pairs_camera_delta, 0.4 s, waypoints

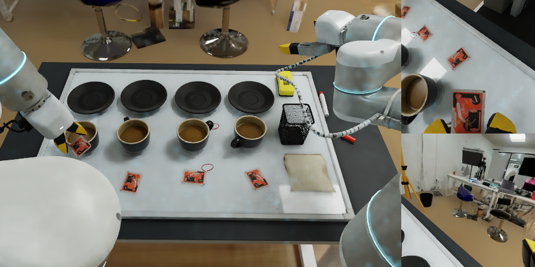R 292 -301 1030, -56 -36 75, 76 -59 28, 134. L -325 28 889, 31 60 74, -72 65 -22, 44. Camera 831, 1 -64 -77

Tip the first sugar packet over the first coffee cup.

L: position x=-15 y=-53 z=+38 rotation rx=-15.0 ry=+1.7 rz=-54.5 grip=-7
